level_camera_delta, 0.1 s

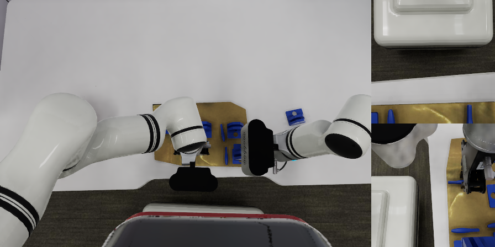R 113 759 82, -31 95 0, 1 0 100, 19. L -25 840 100, 0 100 0, -100 0 2, 17. Camera 861, -5 98 21, 100 5 0

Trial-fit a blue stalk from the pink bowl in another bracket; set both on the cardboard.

R497500500500500500481 L496459503500500500499
